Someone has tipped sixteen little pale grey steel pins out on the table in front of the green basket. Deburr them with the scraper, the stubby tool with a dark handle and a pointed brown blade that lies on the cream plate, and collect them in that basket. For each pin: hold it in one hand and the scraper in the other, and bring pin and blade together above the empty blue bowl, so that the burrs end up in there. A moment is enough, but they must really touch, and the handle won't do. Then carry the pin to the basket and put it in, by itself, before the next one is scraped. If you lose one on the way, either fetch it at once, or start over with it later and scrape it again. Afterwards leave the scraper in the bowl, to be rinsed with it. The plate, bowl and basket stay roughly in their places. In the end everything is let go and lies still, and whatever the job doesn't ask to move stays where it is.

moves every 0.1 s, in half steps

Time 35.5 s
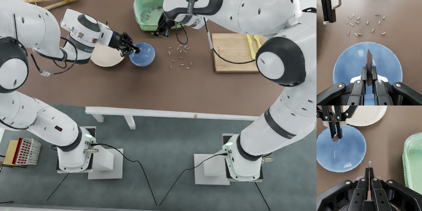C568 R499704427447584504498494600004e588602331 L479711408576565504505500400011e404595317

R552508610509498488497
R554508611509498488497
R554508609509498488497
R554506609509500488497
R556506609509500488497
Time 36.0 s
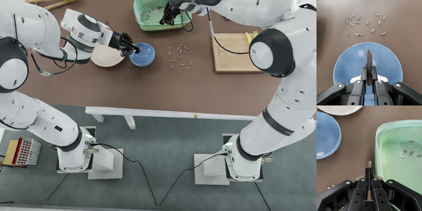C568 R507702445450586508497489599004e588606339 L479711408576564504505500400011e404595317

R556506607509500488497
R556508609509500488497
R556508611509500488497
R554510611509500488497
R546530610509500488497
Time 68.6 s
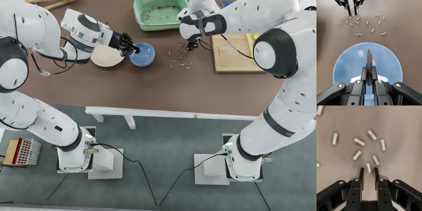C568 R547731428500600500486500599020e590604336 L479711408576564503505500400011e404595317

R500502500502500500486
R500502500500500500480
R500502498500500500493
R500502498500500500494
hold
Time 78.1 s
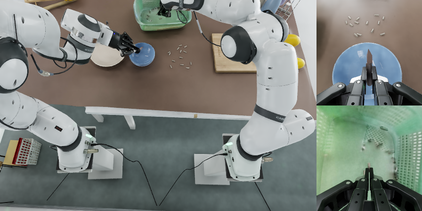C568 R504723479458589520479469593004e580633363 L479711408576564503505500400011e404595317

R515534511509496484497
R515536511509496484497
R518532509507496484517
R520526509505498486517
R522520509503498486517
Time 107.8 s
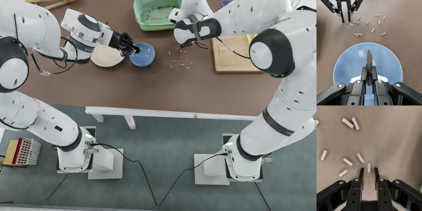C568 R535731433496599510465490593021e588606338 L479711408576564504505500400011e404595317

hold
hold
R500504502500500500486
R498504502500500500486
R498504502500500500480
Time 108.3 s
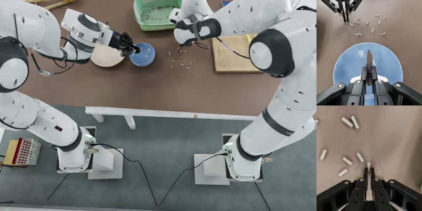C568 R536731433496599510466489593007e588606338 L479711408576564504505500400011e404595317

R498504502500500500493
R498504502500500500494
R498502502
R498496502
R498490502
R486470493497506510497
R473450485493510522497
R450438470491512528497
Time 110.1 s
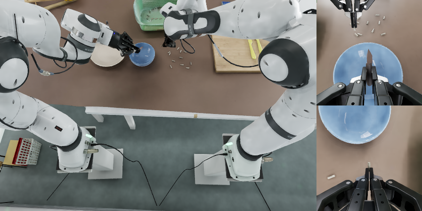C568 R511716419469595504484491598004e589601329 L479711408576564504505500400011e404595317

R455466448495502520497
R449468451493504522497
R444472455493506524497
R440474457491506524497
R456480466495502518497
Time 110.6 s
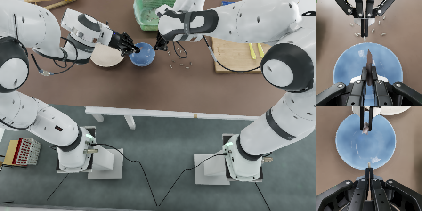C568 R499712411457590501491495599004e588600326 L479711408576564504505500400011e404595317

R459482476493504520497
R461484486493504522497
R459486490493504522497
R466490494495504518497
R466492496495502516497
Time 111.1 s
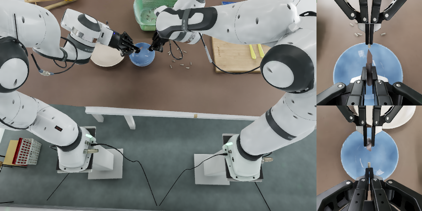C568 R493710409448586499495498600004e588600326 L479711408576564503505500400011e404595317

R468490498497500514497
R468488500497500514497
R472486501497500512497
R470482504499498512497
R466478504499498510497
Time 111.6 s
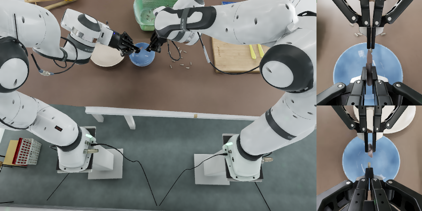C568 R490709408446584499497500600004e588600326 L479711408576564503505500400011e404595317

R470480504499498510497
R474484503498498508497
R480490503498498508497
R482492501496498508497
R482492501496498506497
R482490501498498508497
R482490501498498508497
R484490501498498506497
R484490501498498506497
R484490501498498506497
R484490501498498506497
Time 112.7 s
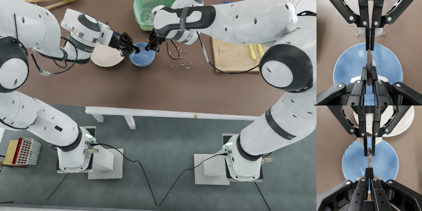C568 R489709408445584499496499600004e587600327 L479711408576564503505500400011e404595317

R484490501498498506497
R486492501498498506497
R490494501498498506497
R490494501
R492494498
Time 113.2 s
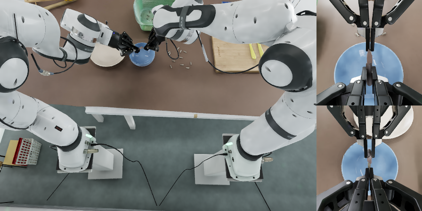C568 R488708409444583498496499600004e587600327 L479711408576564504505499400011e404595317

R492494498 L504500498
R492494498 L504500498
R492494498 L504500498
R492494498 L504500498
R492494498 L504500498
R492494498 L504500498
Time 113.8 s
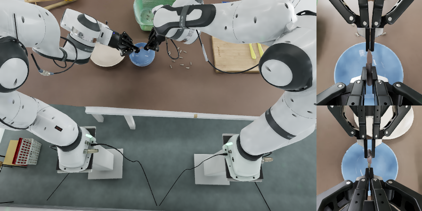C568 R488708409443582498496499600004e587601327 L479711408576564504505499400011e404595317

R492494498 L504500498
R494494498 L504500498
R494494498 L504500498
R494494498 L504500498
R510496509500504498497 L502500496
R527498521500508496497 L502500496
R542498546502510494497 L502500496
R558498569501514490497 L502502496
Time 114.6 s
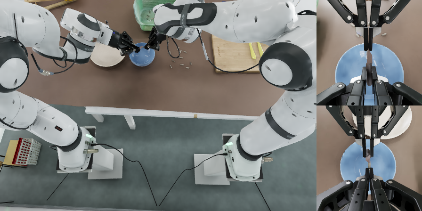C568 R489707411443582499497499600003e588601328 L479710409577564504505500400011e404595317

R563496591503516490497 L502504494
R563500597501514488497 L496504498
R557506593499512486497 L492504502
R553510593499510486497 L490504503
R551512594499510486497 L490504503
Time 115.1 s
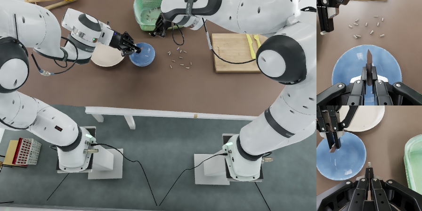C568 R496704428445583505504497600003e588603333 L480710408577564503504500400011e404595317

R549512594499510486497 L490504503
R551510594499510486497 L490504503
R551508596499510486497 L490504503
R551508594501510486497 L490504503
R551508596501512486497 L490504503
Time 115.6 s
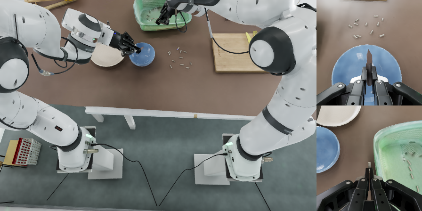C568 R502702445448585508509496600004e588608341 L480710408577564503504499400011e404595317

R551510596501512486497 L490504505
R551510594499512486497 L492502504
R549510596499510486497 L494502504
R549512598499510486497 L496502502
R547514598501512486497 L496502502
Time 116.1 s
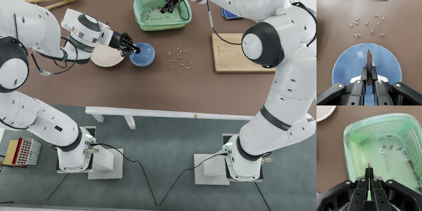C568 R508701460450586511513495599004e587613349 L480711408577564503505499400011e404595317

R539534594501512484497 L496500502
R529552591501512484497 L496500504
R518562585501512484497 L496500504
R504580570501512486497 L496500504
R493590554503512484497 L496500504
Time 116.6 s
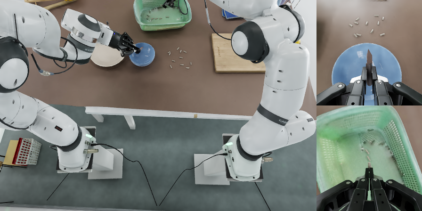C568 R510708476454587514519494598004e585625359 L480711408577564503505499400011e404595317

R488592541503512484497 L496500504
R492572532505510486497
R493560526507510486497
R499548524507510486497
R505542522507510486497
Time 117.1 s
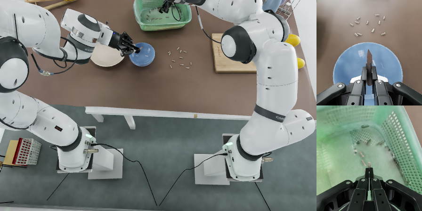C568 R506720480456588516522493597004e580634364 L479711408576564503505499400011e404595317

R505538520505510486497
R507536518505508486497
R509532518507508486497
R509530518507510486497
R511530515507510486497
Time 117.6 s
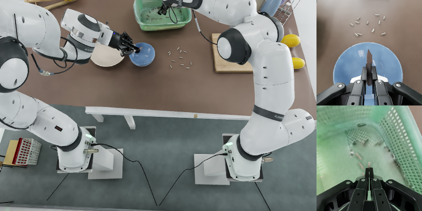C568 R504724482458589518525492597004e578637365 L479711408576564503505499400011e404595317

R509530514507510486497
R511526513507508486497
R513522511507508486517
R515516511507506486517
R516512509505506488517
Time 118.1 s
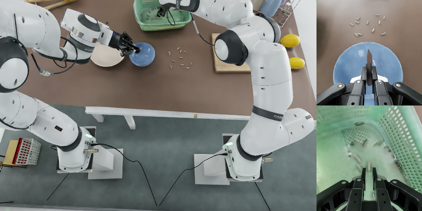C568 R503727482459589520527491596017e577638365 L479711408576564503505499400011e404595317

R516510509505504488506
R516510509505504488500
R518510509505504488500
R518512507505504488500
R518512507505504488500
R516512507505504488500
R516512507505504488500
R516512507505504488500
R516512507505504488500
R516512507505504488500
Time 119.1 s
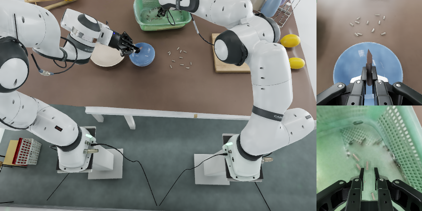C568 R504727483461590521528490596020e577639365 L479711408576564504505499400011e404595317

R512510505503504490500
R508508504504502494500
R506504502
R506500502
R508500500
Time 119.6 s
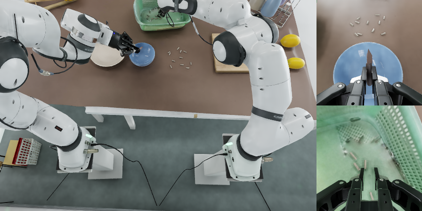C568 R504728484464590523528488595020e576639365 L479711408576564504505499400011e404595317

R506500500
R506500498
R506500498
R519468489492502500500
R531434480484504503500
R548396467476506503500
R560364459472506505500
R569360434470506508500
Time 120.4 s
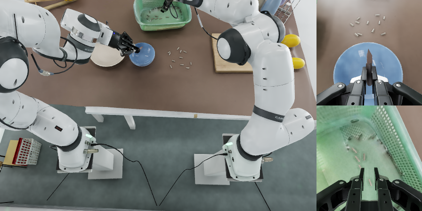C568 R510716482464592516532496595020e579634363 L479711408576564504505499400011e404595317

R570370412470504510500
R561412393470504510500
R552452379472504509500
R545480372474504509500
R531494394480502507500
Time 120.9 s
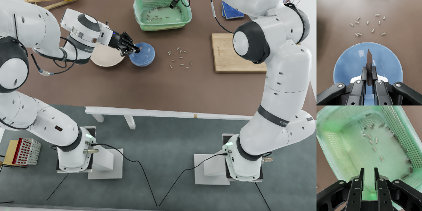C568 R520702471462592506535508593020e586621356 L479711408576564504505499400011e404595317

R533496392480500507500
R534492390480500507500
R542490380478502509500
R533488400484500509500
R537484396484500507500
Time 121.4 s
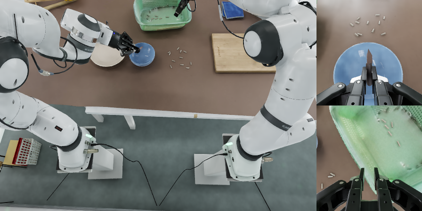C568 R527702457461592498538518591020e590612349 L479711408576564504505499400011e404595317

R538484390482500509500
R542486380480500509500
R533488400486498509500
R535488398486498509500
R535490392484498509500
